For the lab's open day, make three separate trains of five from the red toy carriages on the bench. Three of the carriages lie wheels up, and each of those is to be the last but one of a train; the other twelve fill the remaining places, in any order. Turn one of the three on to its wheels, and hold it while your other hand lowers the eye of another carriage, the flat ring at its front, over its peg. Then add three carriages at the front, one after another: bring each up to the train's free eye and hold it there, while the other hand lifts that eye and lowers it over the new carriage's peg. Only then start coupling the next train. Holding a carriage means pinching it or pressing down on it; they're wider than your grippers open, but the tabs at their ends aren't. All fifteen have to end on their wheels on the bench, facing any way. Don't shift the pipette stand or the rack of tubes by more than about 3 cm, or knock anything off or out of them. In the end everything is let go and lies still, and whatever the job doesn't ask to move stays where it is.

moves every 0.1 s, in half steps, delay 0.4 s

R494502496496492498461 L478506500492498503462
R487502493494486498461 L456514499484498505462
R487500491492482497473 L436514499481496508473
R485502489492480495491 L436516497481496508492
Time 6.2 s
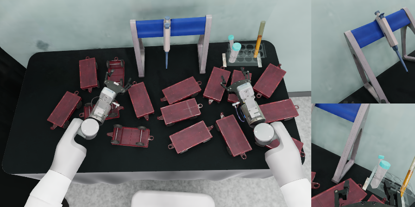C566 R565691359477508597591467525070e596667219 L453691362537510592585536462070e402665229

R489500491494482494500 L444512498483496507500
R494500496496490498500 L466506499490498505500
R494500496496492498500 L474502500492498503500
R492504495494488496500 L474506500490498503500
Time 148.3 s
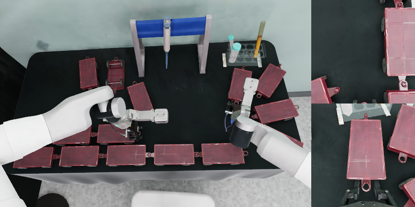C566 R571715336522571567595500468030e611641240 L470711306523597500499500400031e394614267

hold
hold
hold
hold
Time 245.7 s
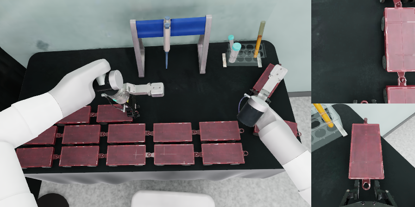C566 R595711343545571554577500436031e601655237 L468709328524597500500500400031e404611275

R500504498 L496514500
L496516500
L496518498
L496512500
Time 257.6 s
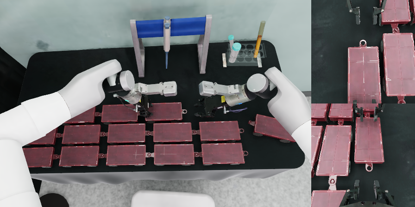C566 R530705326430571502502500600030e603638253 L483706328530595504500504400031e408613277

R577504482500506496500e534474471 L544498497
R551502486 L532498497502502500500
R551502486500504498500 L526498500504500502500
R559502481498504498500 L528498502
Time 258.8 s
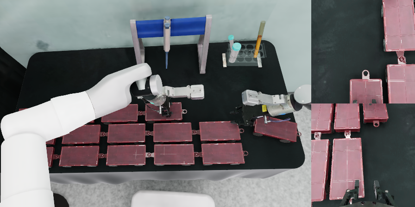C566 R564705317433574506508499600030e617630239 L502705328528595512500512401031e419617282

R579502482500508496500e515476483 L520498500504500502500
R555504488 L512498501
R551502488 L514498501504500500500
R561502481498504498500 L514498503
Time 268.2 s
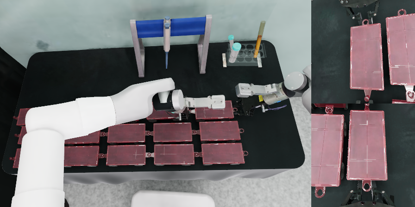C566 R568715329442582501501499600018e605623258 L520709329532591526501527404018e431618284

L508504499
Re496490506 L502506498
Re496490506 L500504498
hold
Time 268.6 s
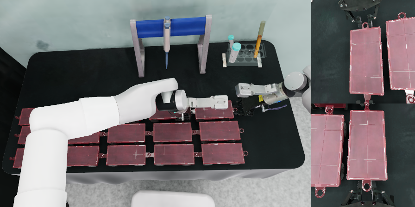C566 R568715329442582501501499600018e605623258 L522709329532591526501527404018e433619284

hold
hold
hold
hold
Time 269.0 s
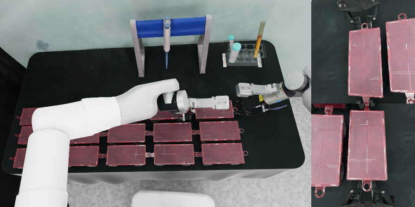C566 R568715329443582501501499600018e605622259 L522710328532591526501527404018e433619284

hold
hold
L502506500
L502512498
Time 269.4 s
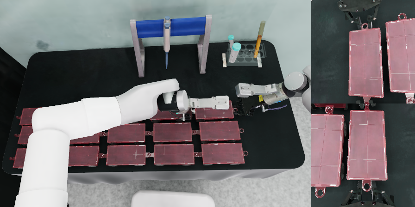C566 R568715329442582501501499600018e605622259 L522710328532591526501527404018e433619284

L502514498
L502514500
L500516500
L498516498
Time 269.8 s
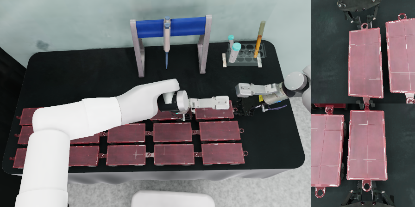C566 R568715329442582501501499600018e605622259 L523710328532591526501527404018e434620284

L498512498
L500508498
L500504498
L500504498
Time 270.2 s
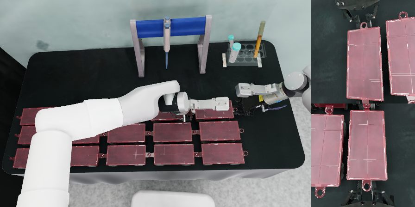C566 R568715329442582501501499600018e605622259 L523713328532591526501527404018e434621284

hold
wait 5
R500500500498500500514 L500500500500500500514
R500500500500500500514 L500500500500500500514
R500500500500500500512 L500500500500500500512
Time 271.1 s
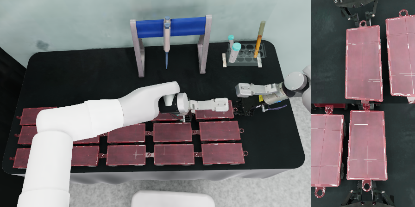C566 R568715329442582501501499600018e605622259 L523714328532591526501527404018e435622284

hold
R510480499 L502474500
R512458499 L502452500
R524432496 L486426499
R533418491 L468414497
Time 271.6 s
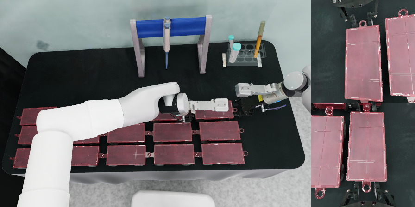C566 R567715329442582501501500600030e605621259 L523714328532591526501527404030e434621284

R541418489 L456414495
R541424487 L449422492
R533440487 L455440494
R525454492 L465454495
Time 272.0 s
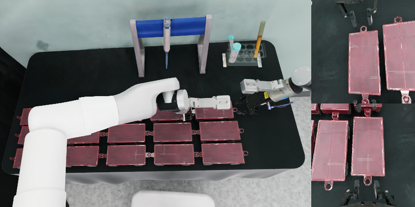C566 R571705328442582500500500600030e608617256 L521704327531591525500527404031e431617284

R512476495 L482474497
R506492500e502486498 L492490501
Re498490502
hold
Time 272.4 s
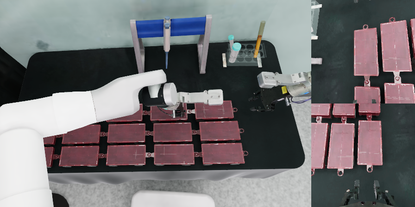C566 R578692325442582500501500600030e614611251 L513691325532591526501527404031e421609283

hold
hold
hold
hold
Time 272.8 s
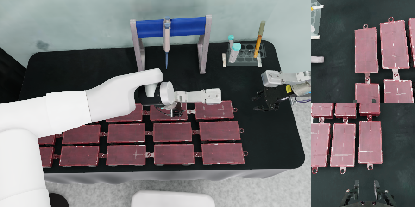C566 R579690325442582501501500600030e615609250 L512689325532591526500527404031e419607282

hold
hold
hold
hold
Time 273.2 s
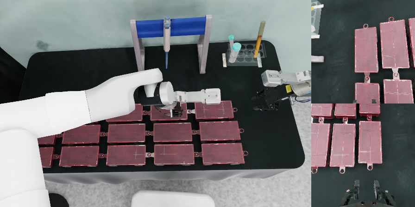C566 R579690325442582501501500600030e614608250 L511689325532591526501527404031e419607282

hold
hold
hold
hold
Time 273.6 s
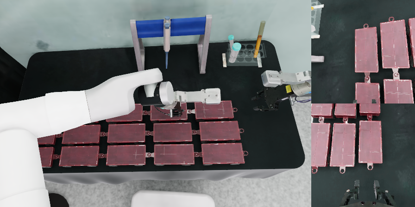C566 R579690325442582501501500600030e614608250 L511689325532591526501527404031e419607282

hold
hold
hold
hold
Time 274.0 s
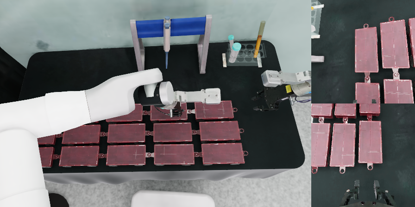C566 R579690325442582501501500600030e614608250 L511689325532591526501527404031e419607282

hold
hold
hold
hold
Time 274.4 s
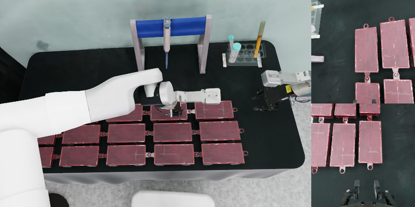C566 R579690325442582501501500600030e614608250 L511689325532591526501527404031e419607282

done
